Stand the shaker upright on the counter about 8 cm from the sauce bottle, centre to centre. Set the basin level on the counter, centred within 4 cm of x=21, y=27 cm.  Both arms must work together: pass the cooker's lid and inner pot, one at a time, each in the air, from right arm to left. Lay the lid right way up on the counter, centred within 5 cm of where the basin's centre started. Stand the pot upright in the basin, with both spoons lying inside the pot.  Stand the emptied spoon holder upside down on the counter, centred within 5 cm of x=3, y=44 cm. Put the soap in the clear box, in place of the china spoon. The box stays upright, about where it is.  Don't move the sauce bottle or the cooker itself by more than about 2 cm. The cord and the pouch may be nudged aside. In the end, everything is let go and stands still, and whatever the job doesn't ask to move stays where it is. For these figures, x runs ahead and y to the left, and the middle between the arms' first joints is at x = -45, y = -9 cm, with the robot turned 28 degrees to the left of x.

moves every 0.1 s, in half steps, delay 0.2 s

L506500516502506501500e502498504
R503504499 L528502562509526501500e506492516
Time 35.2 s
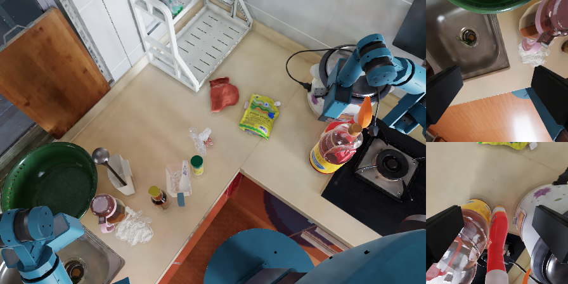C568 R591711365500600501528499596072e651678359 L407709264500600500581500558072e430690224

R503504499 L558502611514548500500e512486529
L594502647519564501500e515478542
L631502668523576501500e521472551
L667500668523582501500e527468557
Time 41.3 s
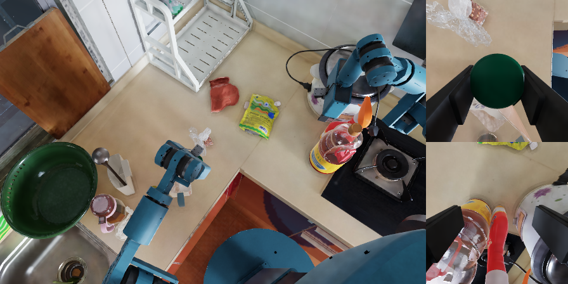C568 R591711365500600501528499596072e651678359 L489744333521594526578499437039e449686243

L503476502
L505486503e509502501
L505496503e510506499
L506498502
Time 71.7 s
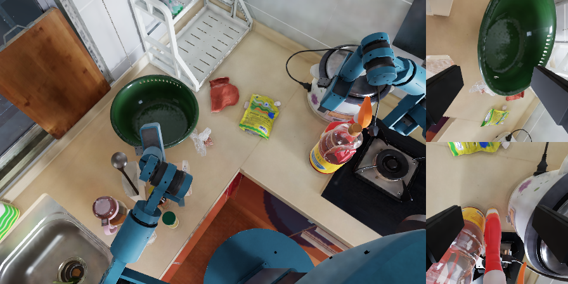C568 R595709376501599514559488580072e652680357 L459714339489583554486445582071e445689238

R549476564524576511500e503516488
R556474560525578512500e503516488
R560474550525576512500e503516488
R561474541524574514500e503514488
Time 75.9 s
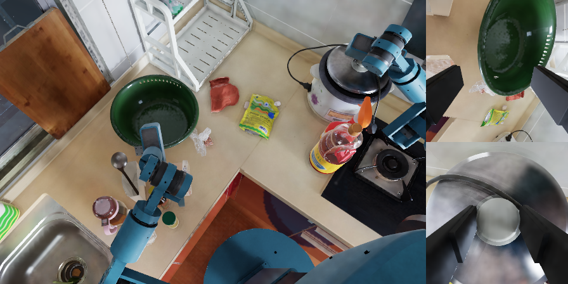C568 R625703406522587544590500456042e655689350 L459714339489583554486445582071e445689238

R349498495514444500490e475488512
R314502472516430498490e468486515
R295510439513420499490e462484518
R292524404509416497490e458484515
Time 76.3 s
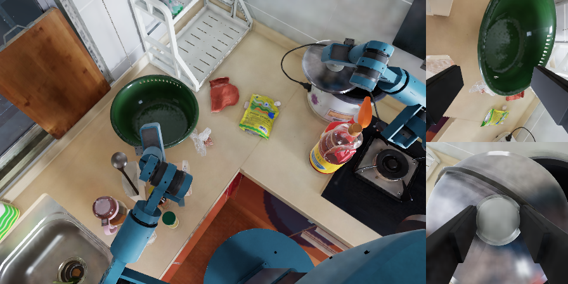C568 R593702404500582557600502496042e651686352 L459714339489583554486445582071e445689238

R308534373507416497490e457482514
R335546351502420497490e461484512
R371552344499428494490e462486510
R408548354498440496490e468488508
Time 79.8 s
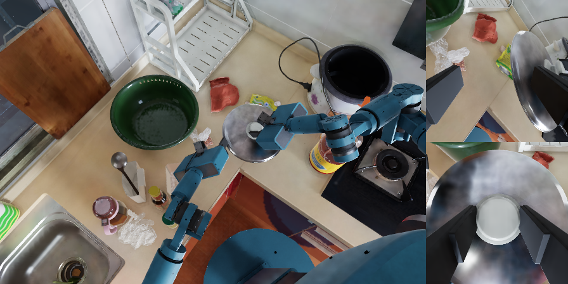C568 R537718352453582533557500582042e637681357 L507722341536552578584446497071e461712214

L539490488530520520500e524518468
L536490486529520517500e522516467
L532486485528516519500e521516468
L529484486528514519500e522514471
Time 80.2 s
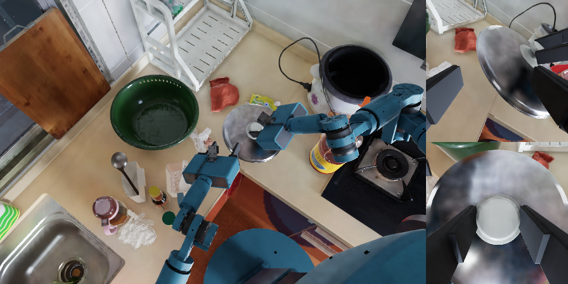C568 R537718352453582533557500582041e637681357 L516719339543539582588463471071e466716207

L527486485527512518500e520512470
L522486486525508517500e519512472
L522488486523508516500e518510473
L519488486522506515500e517508475
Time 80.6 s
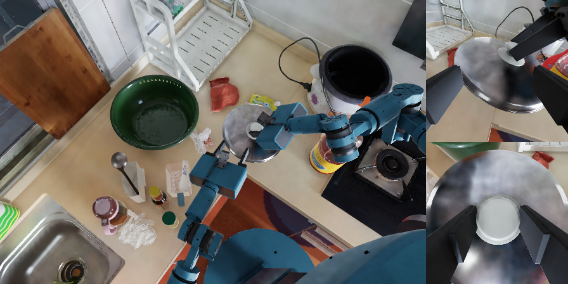C568 R537718352453582533557500582041e637681357 L521715336546527585589484457071e471718201

L513486487522504515500e516508477
L512488489518504512500e515506478
L509490489515504510500e511504483
L507492490513502509500e510504485
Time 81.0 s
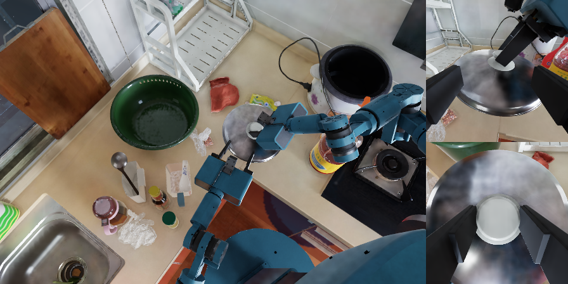C568 R537718352453582533557500582041e637681357 L525712333547518586588502452071e474720196

L504494493510500507500e508504488
L505496496507500504500e506502492
L504498498e503502495
Le501500498
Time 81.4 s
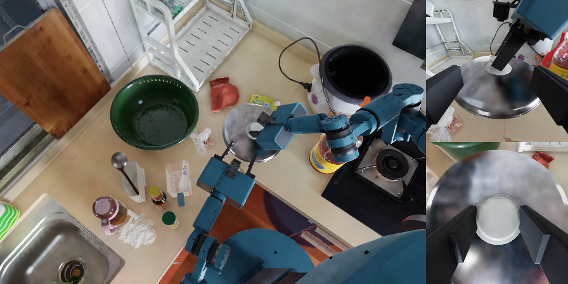C568 R537718352453582533557500582041e637681357 L526710332547514587587510452071e476721194

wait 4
L505504511e502498508
L516512537e512492532
L531520564e527484557
L542520581e533476573
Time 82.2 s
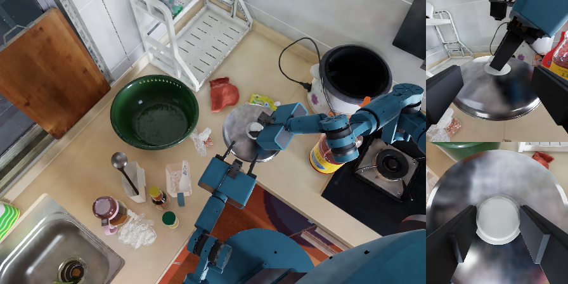C568 R537718352453582533557500582041e637681357 L528712335547514587587510452071e478719197

L546518582e534472576
L541516568e530474563
L527504542e519482539
L510502514e507492514
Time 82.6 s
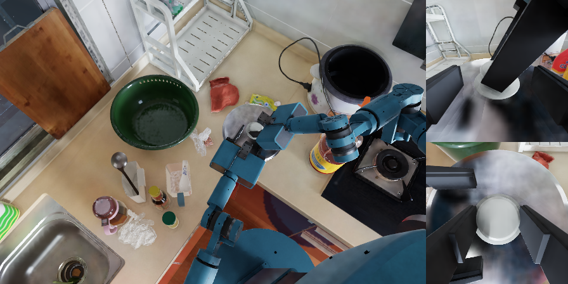C568 R537718352453582533557500582041e637681357 L537717351547514587587510452071e483716209

hold
hold
hold
hold
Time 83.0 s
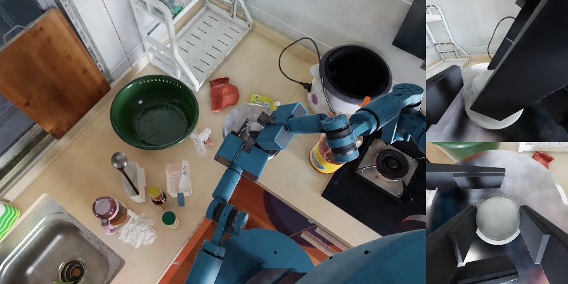C568 R537718352453582533557500582041e637681357 L539716353547513587587510452071e485714213

L499500502502500501460
L502500501502500501460
L500500500500500500460
L500500500498500499460
L500500500500500500460
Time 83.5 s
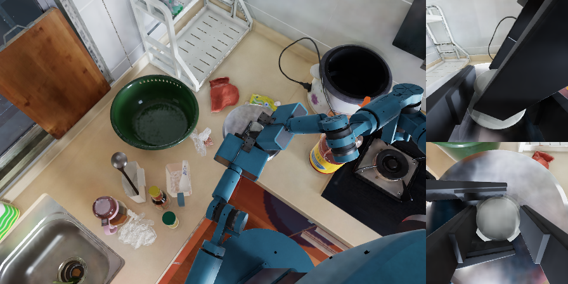C568 R537718352453582533557500582041e637681357 L538716353547513587587511452042e485714213

L500500500500500500460
L500500500498500499460
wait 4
R500500500500500500514
R500500500500500500509
R500500500500500500506
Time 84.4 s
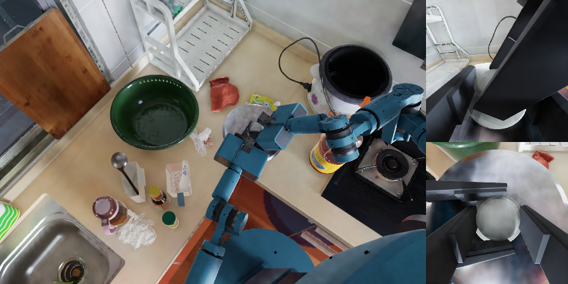C568 R537718352453582533557500582043e637681357 L538716353547513587587511452041e485714213

hold
hold
hold
hold
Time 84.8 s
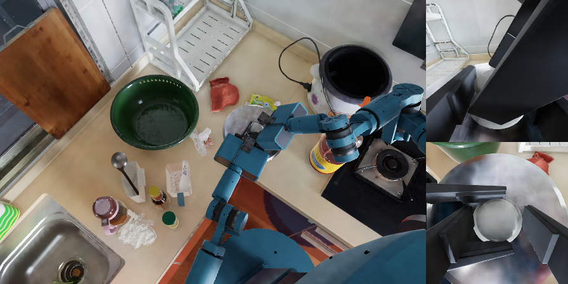C568 R537718352453582533557500582050e636681357 L538717353547514587587510452041e485714213

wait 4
R499482502e494502498
R496452502e477506494
R496448499e473506494
R495474497e488504497
R498494499
hold
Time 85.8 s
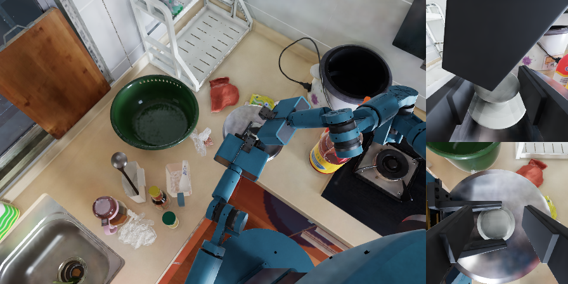C568 R536710353453582533558500582050e633682356 L538717353547514587587510452041e485714213

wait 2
L471506504499498502490e486500500
L390520520495488504490e453500502
L288522536493478507490e412498501
L202500538496470509490e381490502
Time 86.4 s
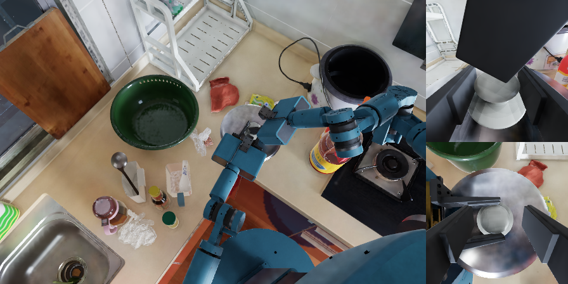C568 R536709353453582533557500582050e632682356 L528719355543516589589510455041e478713213

L148458529501466510490e360478500
L289464512501480506490e415482501
L287430501506478506490e413474500
L203378486510472507490e381458495
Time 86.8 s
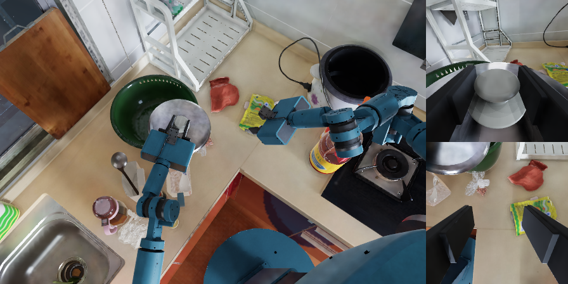C568 R536709353453582533557500582050e632682356 L469713361524518595595516473041e456710213

L309408487510482507490e423470496
L347406477511484505490e437472494
L322380464514482504490e426464491
L364402469511486505490e444470494
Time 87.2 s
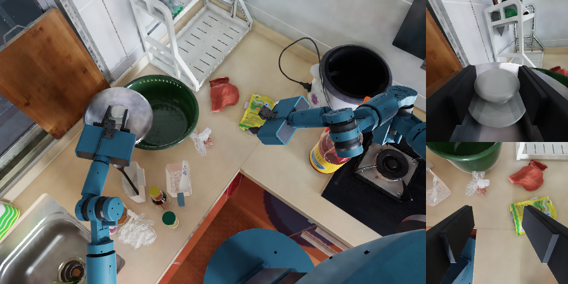C568 R536709353453582533557500582050e632682356 L424695358509513599597519489041e440704213

L452462489503496502490e479488498
L491492499
hold
hold
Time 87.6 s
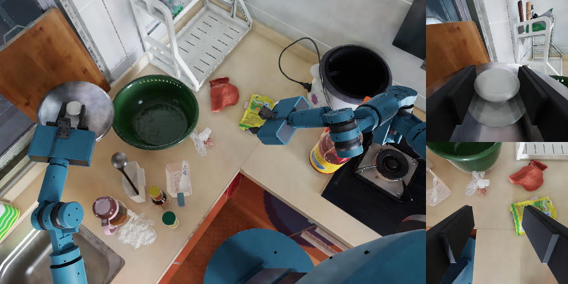C568 R536709353453582533557500582050e632682356 L407682354503509600597523495041e432700212

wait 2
L496506499e503502499
L486524496498498499490e505504496
L473548489495496497490e506506492
L461566483492496497490e505508489
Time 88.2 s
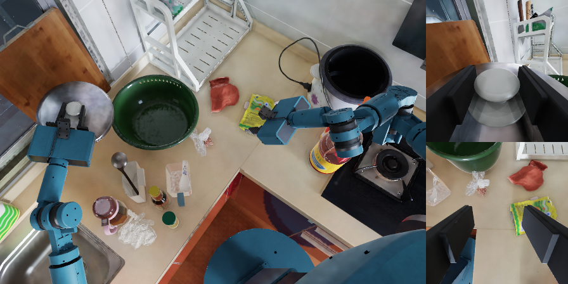C568 R536709353453582533557500582050e632682356 L405683354502509600597523496041e432701211

L452584475492496494490e508510488
L447596467491496492490e510512485
L446606459491494492490e511512483
L446608452492492490490e513514480
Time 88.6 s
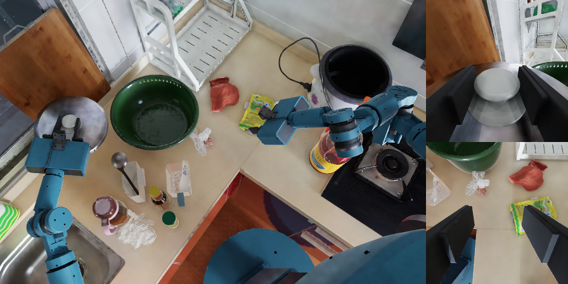C568 R536709353453582533557500582050e632682356 L396700348500515599598519497041e434703209

L449610447493492488490e513514480
L451606440499492487490e513514480
L456602437501490488490e516514480
L461594435501488488490e517514478
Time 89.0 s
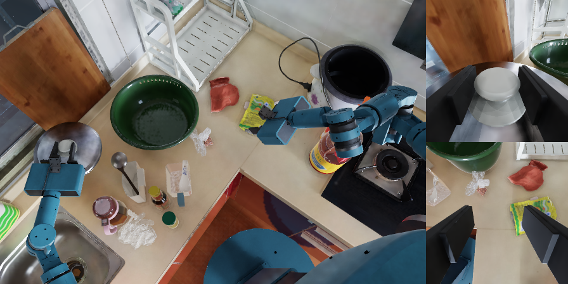C568 R536709353453582533557500582050e632682356 L384723337496518598599512502042e437706205

L461584435502486489490e516514480
L468576437504484491490e517512482
L470564441506484492490e516512484
L475554447504486493490e512508486
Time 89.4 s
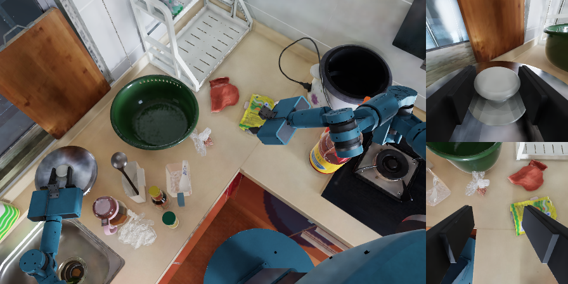C568 R536709353453582533557500582050e632682356 L376742323487516598599504513042e440708201

L480542455503488495490e509506489
L486530467502492497490e507504493
L491518482e502502497
L497508493e501500498
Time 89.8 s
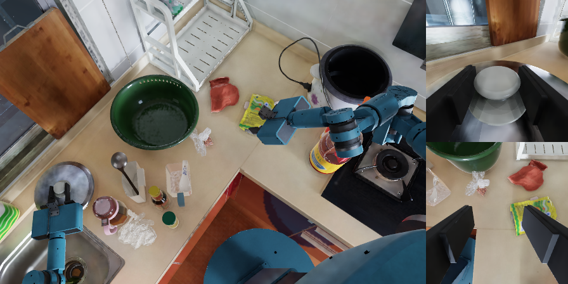C568 R536709353453582533557500582050e632682356 L372751313479514597598500521042e442710198

hold
hold
hold
hold
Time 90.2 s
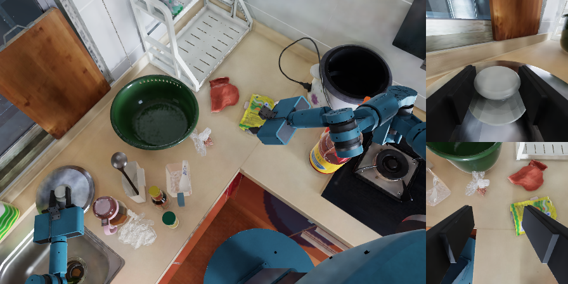C568 R536709353453582533557500582050e632682356 L372753312479515597598500521042e442710198

L500506500
L500512500
L500514500
L500514500
L499508502501498498515
L497502501501498498515
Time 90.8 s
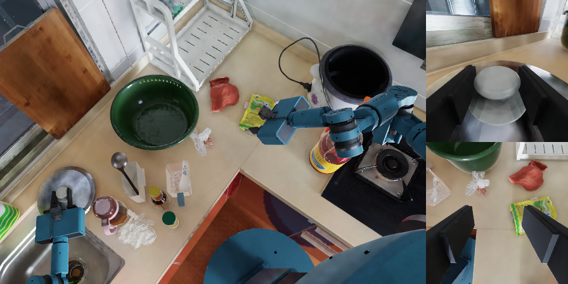C568 R536709353453582533557500582050e632682356 L372756312479515597598500521042e442709199

L500500500500500500512
hold
hold
hold
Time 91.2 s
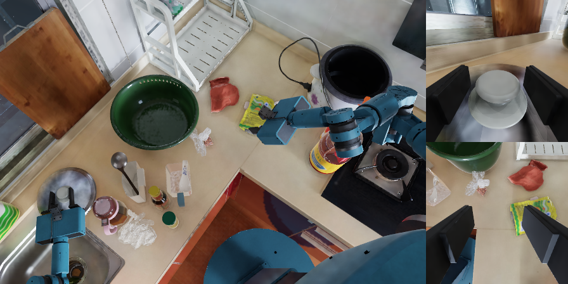C568 R536709353453582533557500582050e632682356 L372756312478514597598499522056e442709199

L499488497
L502476494
L503474492
L502482494
L503482495
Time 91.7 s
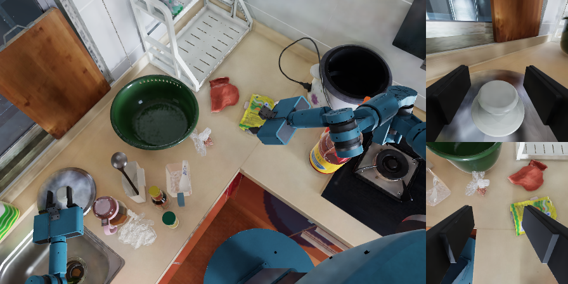C568 R536709353453582533557500582050e632682356 L372751312479513597598499522056e443711197

L502476494
L503476492
L503482495
L502494497
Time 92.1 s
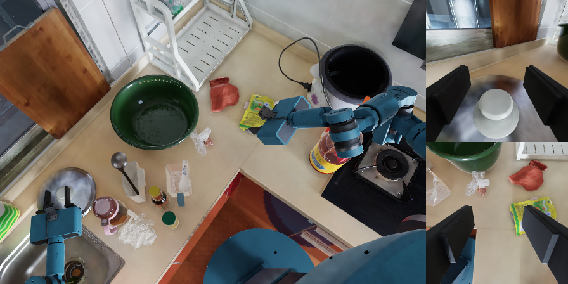C568 R536709353453582533557500582050e632682356 L372746311479514597598499522056e445712193

hold
hold
hold
R498502503e500490507
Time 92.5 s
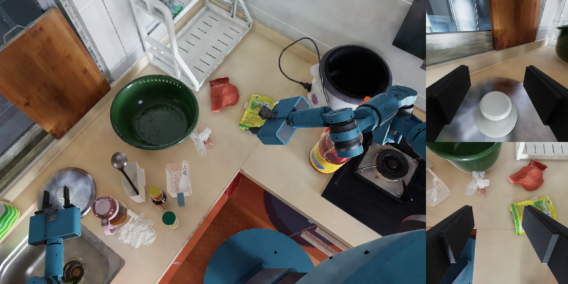C568 R536709353453582533557500582050e631680357 L373745311479514597598499522056e445713192

R497502512507506497500e492462526
R503504531513514492500e482426545
R511506548517516490500e481404553
R522504561517520492500e486402549
R528502562516520494500e492412538
